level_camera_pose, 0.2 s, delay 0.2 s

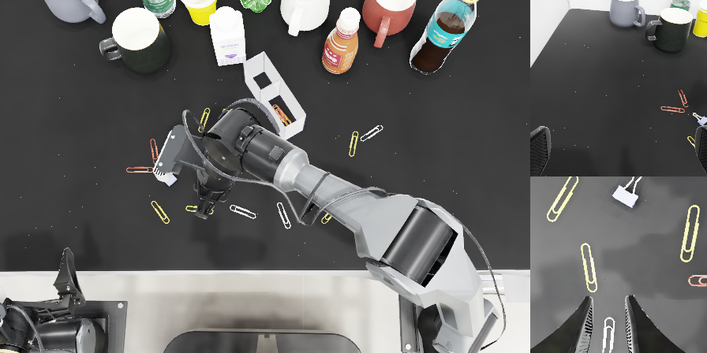R -92 823 184, -24 97 -8, 29 15 94, 20. L -321 691 45, -9 51 86, 99 -3 12, 99. Camera 893, 0 97 24, 100 0 0
R477706296476597492529515594020 L420673261491551586599497512099

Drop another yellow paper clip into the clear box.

R472709291477597489519515597020
